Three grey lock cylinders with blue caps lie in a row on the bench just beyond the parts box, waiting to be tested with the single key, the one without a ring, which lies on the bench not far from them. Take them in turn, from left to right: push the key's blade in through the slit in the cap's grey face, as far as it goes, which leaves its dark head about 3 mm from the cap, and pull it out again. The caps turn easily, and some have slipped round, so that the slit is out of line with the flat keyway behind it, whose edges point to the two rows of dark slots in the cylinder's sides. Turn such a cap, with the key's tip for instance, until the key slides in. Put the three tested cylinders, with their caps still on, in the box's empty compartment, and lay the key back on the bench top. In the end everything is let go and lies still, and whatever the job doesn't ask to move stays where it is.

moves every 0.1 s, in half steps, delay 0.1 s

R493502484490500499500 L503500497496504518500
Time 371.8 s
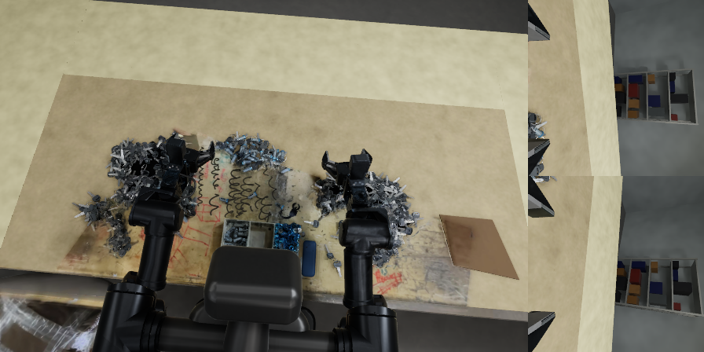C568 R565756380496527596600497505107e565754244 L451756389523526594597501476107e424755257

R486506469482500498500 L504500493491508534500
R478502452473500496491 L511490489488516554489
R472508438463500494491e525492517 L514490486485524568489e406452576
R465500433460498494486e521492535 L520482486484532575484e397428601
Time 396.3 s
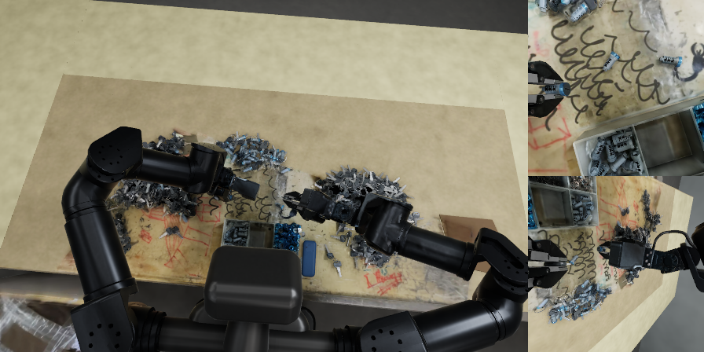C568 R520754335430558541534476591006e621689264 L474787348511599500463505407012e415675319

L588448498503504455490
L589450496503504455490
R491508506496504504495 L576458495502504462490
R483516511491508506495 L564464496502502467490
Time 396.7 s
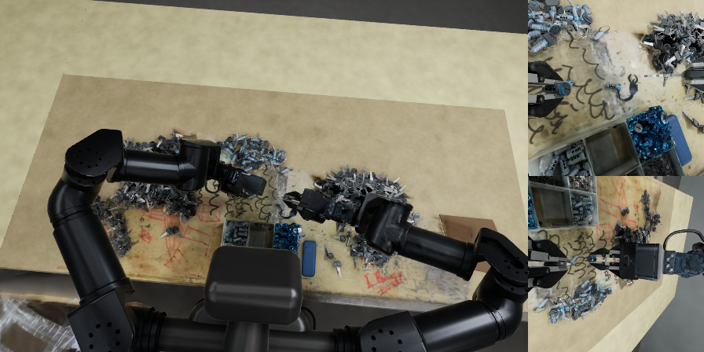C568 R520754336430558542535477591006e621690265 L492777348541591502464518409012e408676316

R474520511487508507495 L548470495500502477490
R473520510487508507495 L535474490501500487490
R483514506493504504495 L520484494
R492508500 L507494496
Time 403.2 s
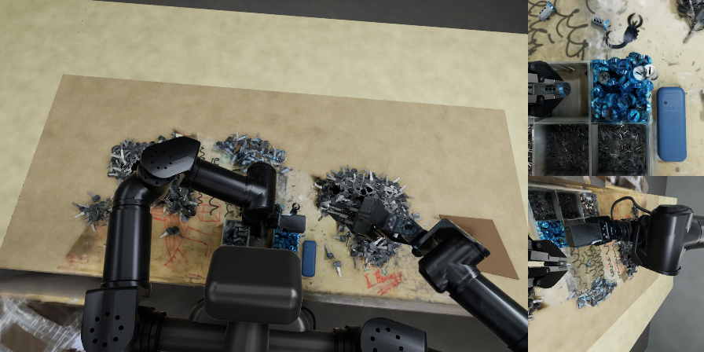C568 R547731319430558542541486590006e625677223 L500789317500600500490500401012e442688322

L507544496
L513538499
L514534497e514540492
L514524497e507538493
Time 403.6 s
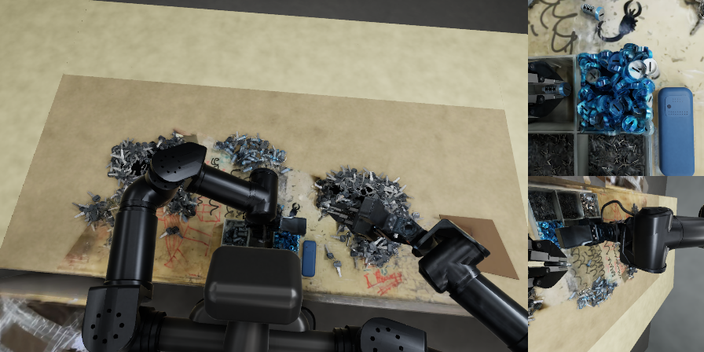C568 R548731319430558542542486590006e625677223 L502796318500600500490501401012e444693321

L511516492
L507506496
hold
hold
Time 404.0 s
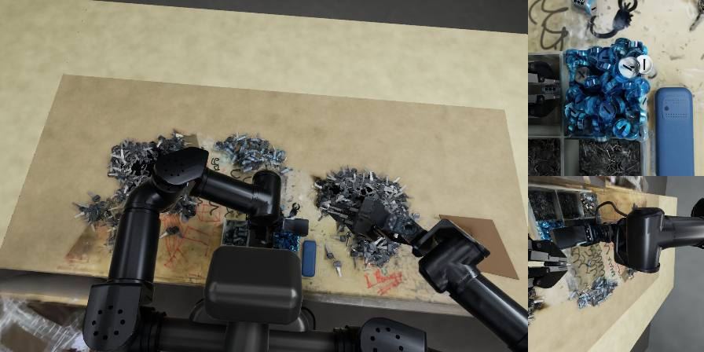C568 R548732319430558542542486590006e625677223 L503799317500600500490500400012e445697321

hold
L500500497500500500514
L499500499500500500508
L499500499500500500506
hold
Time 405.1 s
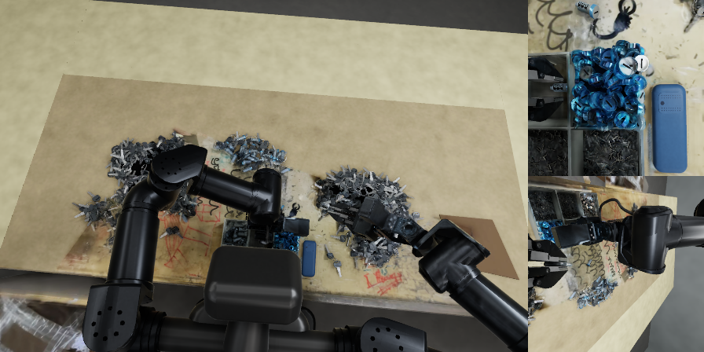C568 R548732319430558542542486590006e625677223 L503793316500600499491499400019e444694321

L484438561503472500500
L477466582503460500500
L467490595501452501506
L467498595500452500506e484486501
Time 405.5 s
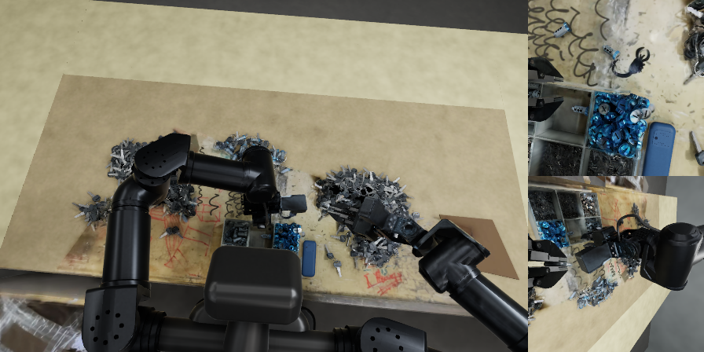C568 R548732319430558542542486590006e625677223 L500783328500600499512499401020e440689322

L467504595501452499507e490488501
L463504596503452500500
L470520578501462501500
L478536558501472501500
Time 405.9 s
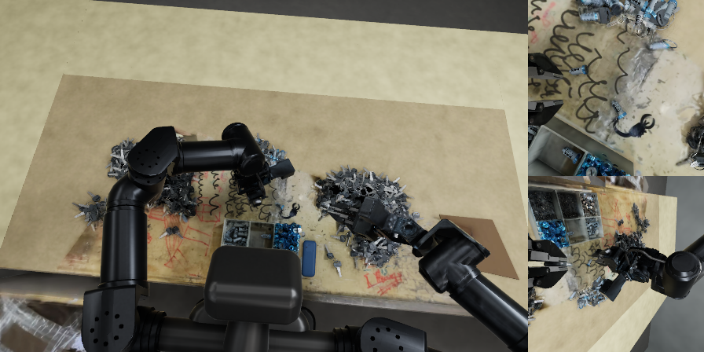C568 R548732319430558542542486590006e625677223 L494784346501600500543499410027e438688322

L490546524500486503500
L496544507
L500526497
L499510499
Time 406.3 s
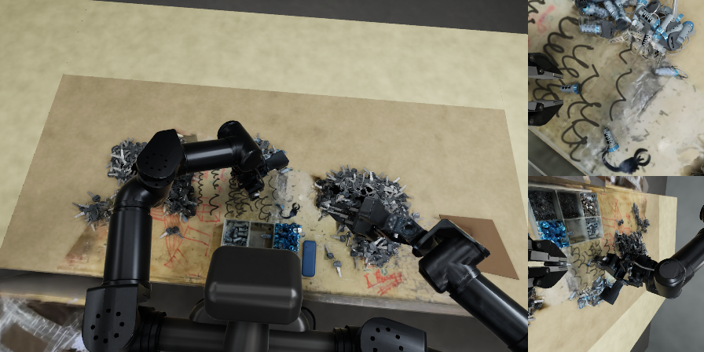C568 R548732319430558542542486590006e625677223 L492791351500600500551500414027e440692322

hold
hold
L501514504
L501528507501498499500
L500536500
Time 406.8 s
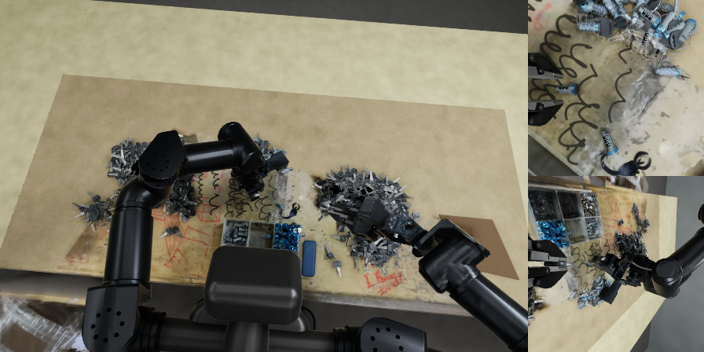C568 R548732319430558542542486590006e625677223 L492793351500600500552500414027e441693322

L497534497
L500526497
L500518500
L500510500
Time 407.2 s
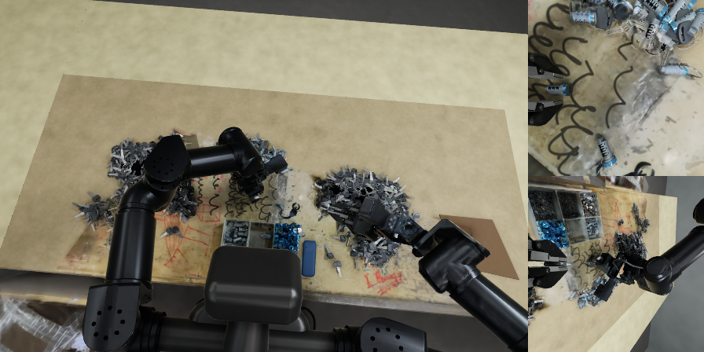C568 R548732319430558542542486590006e625677223 L492799351500600500552500415027e442696321

L500506500e499518496
L500504500500500500473e497516497
L501502496499498499473
L499500499500500500483
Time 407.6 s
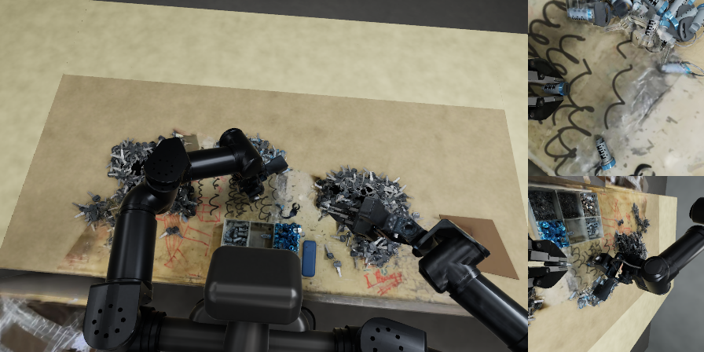C568 R548732319430558542542486590006e625677223 L492800351500600500552500415015e442699320

L499500499500500500489
L500500500500500500489
L500500500500500500489
R484512507486510508495 L500474500
R469524517473522515495 L500448500
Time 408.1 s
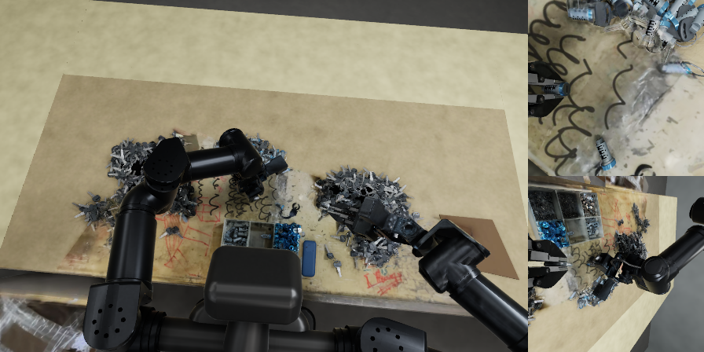C568 R548732319430558542544488589006e625678225 L492800351500600500552500415012e441698321

R449534525463528522495 L506426503501520487490
R442540529456532527495 L511420500503542475490
R435548534450536529495 L517430497510560465490
R429554536447540532495 L518442493516568459490
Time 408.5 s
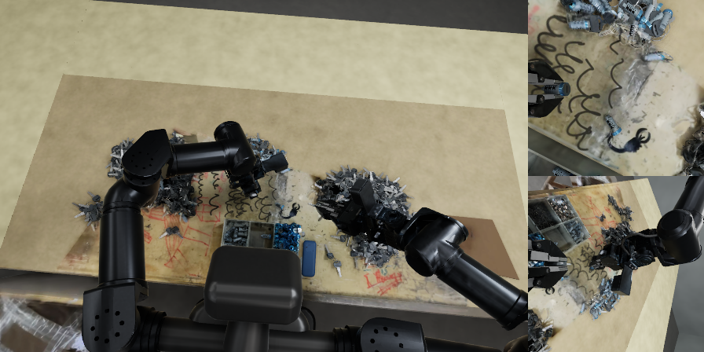C568 R539739325431558542564522574006e626682238 L494787351513599500533496406012e431690321

R425558535445542532495 L513452485520572461490
R426560533443542534495 L510452485524570459490
R429554531447540532495 L509460483524558465490
R435554528452538528495 L503468486524548470490
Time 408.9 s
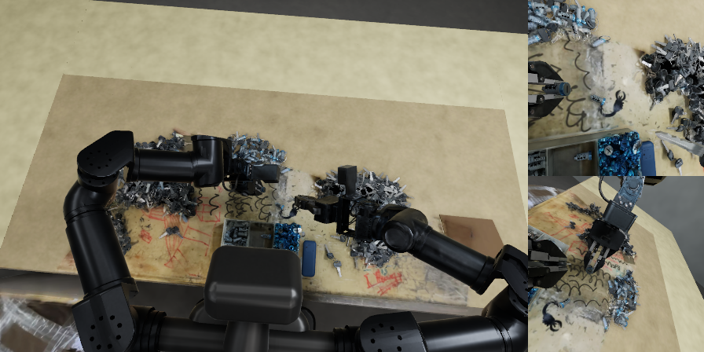C568 R526750333430558542571561534006e623689256 L499776349542591502483510402012e412683318

R443544522460530525495 L511474486517532480490
R452538517467524521495e474548537 L511478486509516492490
R473522510482514510495e486532517 L511486492504506496490
R486506500493502504495 L503494500
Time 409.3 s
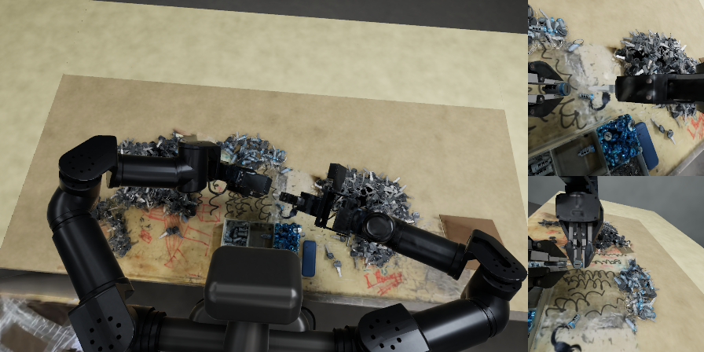C568 R516758338430558541564576501006e619697265 L501771347553585502466523409012e405682315

R496498501
R496496504
R494496503
R496494501
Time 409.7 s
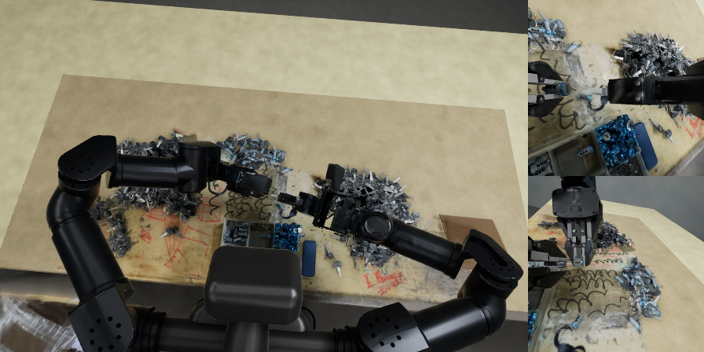C568 R516759338430559541564577499006e618699266 L501771347554584502466524409012e405682315

R496494501
R496494501
R496494501
R496494501
R496496501
R497498503
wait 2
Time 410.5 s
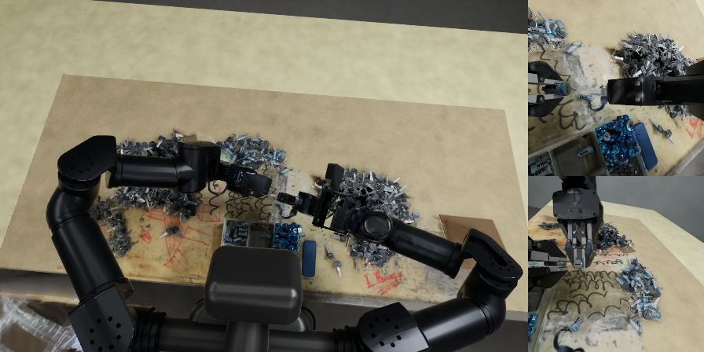C568 R515758338430558541564577499006e618699266 L501771347554584502466524409012e405682315

hold
R497502506
R496506510503500500495
R497506508
R496508504
R491512503
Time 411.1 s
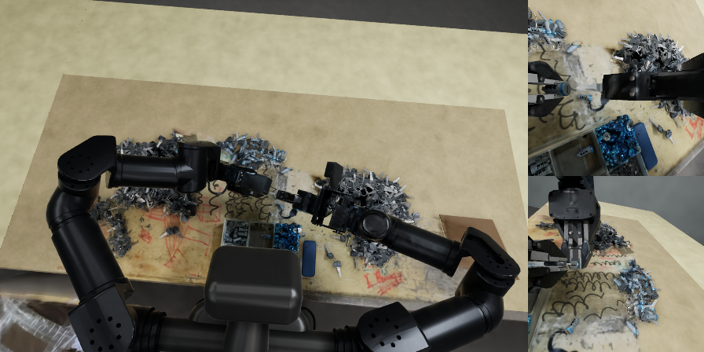C568 R515758340430558541563577500006e618699267 L501771347554584502466524409012e405682315

R491512503
R491512503
R493512504
R491512503
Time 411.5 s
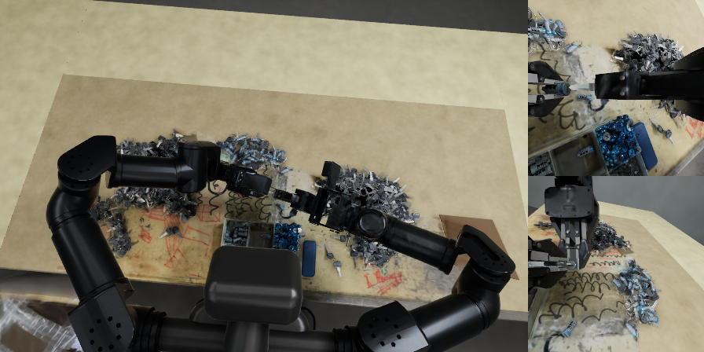C568 R513760341429557541563577500006e616700269 L501771347554584502466524409012e405682315

R493512501
R493512501
R491514503 L503498497
R500500500 L504496496
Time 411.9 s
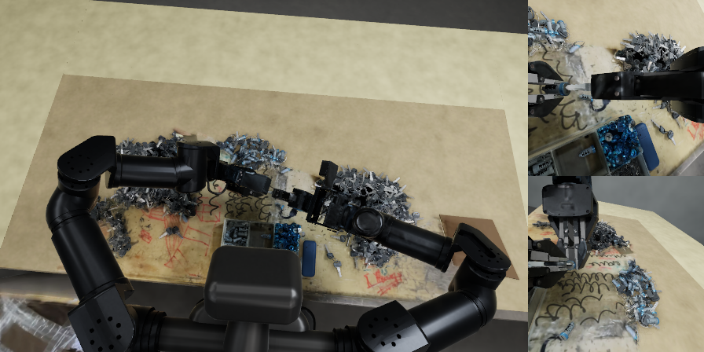C568 R511761342429557541563578500006e615701270 L500772347553585503467524409012e404682315

R500500500 L507496496
R503500500 L509494494
L507494496
L507496496
R503502497 L507496496
R504504496503500500495 L507494496
R504506496 L507494496
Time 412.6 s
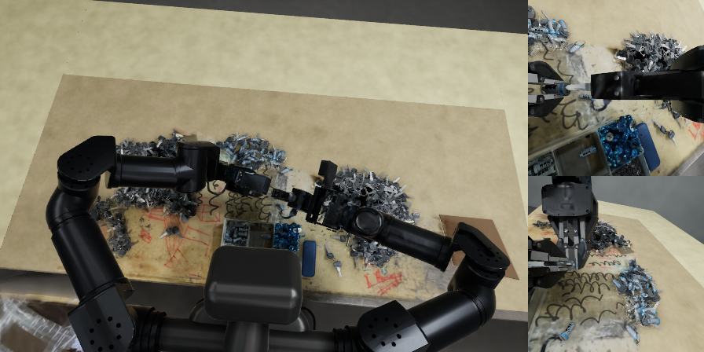C568 R511761342429557541563577501006e615702271 L500772347553585503467524409012e404682315

R504510496 L506496497
R503508497 L506496497
R500508497 L506496497
R497506497 L506496497
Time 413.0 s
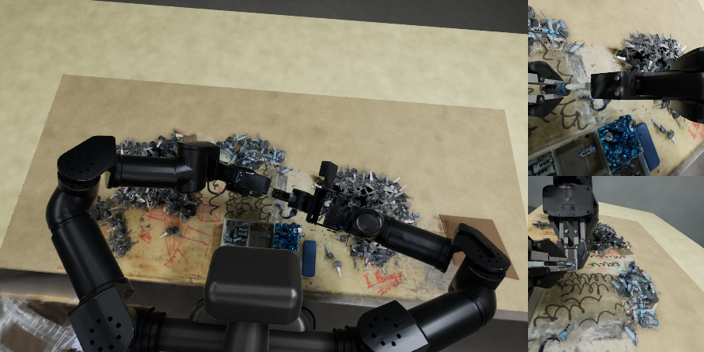C568 R511761342429557542563578502006e615702270 L500772347553585503467524409012e404682315

R496504499 L506496497
R496506499 L506496497
R499508499 L506496497
R499510499518484487495 L507496496
R497510497537466475495 L507496496
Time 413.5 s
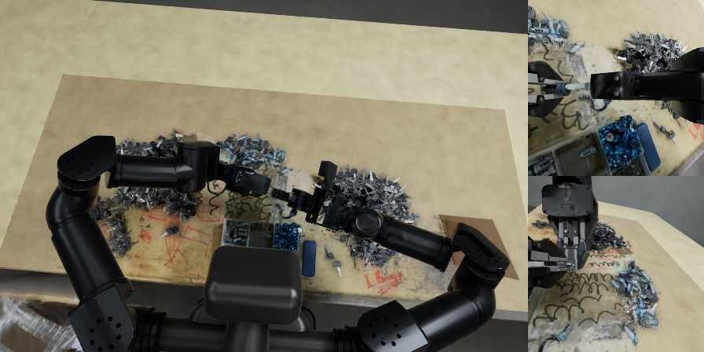C568 R511761342429557542564576505006e615702271 L500772347553585503467524409012e404682315

R499508499543462472495 L509494494
R499506499545462472495 L510492496
R497504497545462472495 L509494497
R497502497544462473495 L509494497
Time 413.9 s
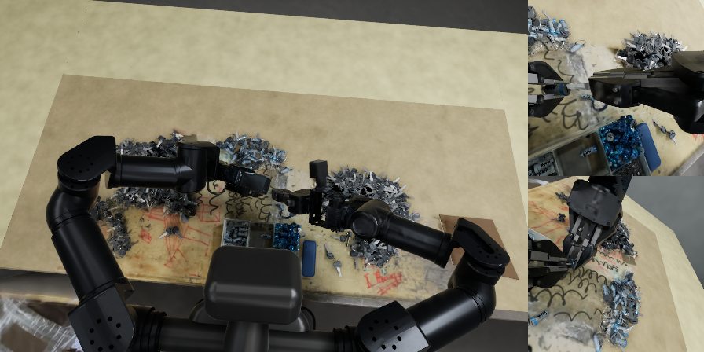C568 R511762342430557542571554545006e615700273 L500772347553585503467524409012e404682315

R496502496544462473495 L507494496
R496504496545462472495 L507494496
R496504496545460472495e497504503 L509494494
R496504496543460472495e499506501 L509494494
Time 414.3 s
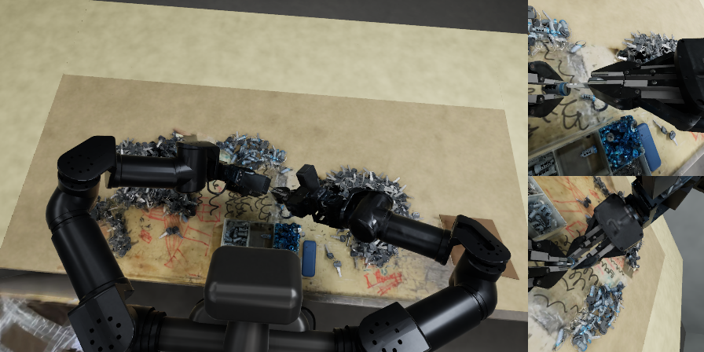C568 R511762342429557542561519577006e615698274 L500772347553585503467524409012e404682315

R496504496527476482495 L509494494
R497504494514488492495 L509494494
R494508497516486490495 L509492494
R493510499520482486495 L510492496
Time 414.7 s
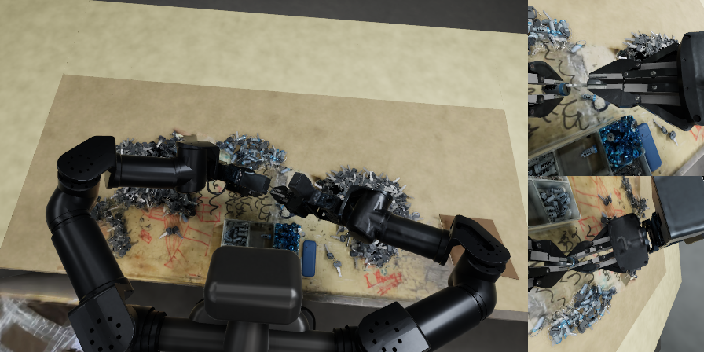C568 R511762342429557541548495588006e614699274 L500772347553585503467524409012e404682315

R490510499483512508495 L511492494
R492510497445544532495 L513492493
R493510499487508507495 L514490492
R500500500500500500495 L514488492
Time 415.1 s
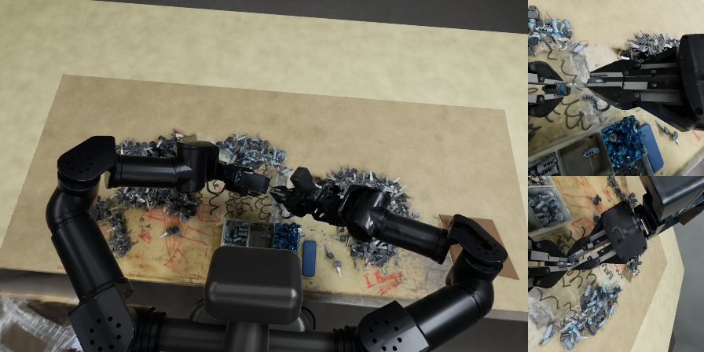C568 R510763343430558542556509582006e614700275 L499773348552585504468524408012e404682315

R500500500500500500495 L517488489499504496490
L517488492499504496490
L517488492
L516488490
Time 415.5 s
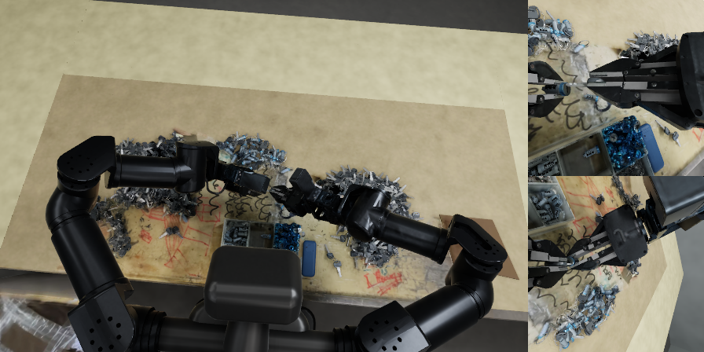C568 R510762343429558541555507584006e614700274 L499773348552585503467523408012e404682315

L516490490
R507498490 L516490490
R516492479 L516490490
R519490479 L514490492
R517490483 L507494499
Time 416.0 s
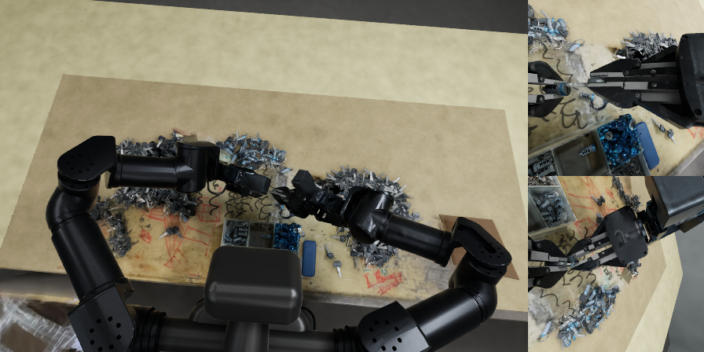C568 R512761341429557542555507583006e615699272 L501771347554584502466523409012e404682315

R518488487
R520486489 L497502503
R517488492 L497502503
R514490494 L497502503
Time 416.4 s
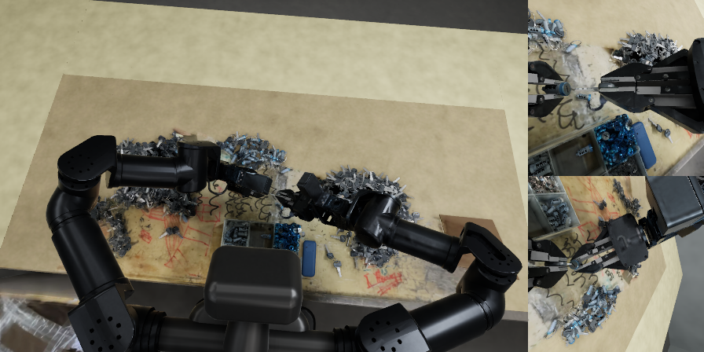C568 R515759339429557541554507584006e618697269 L502771346554584502466524409012e405682315

R509494497 L496502501
R504498499 L496502501
L496502501
L496502501
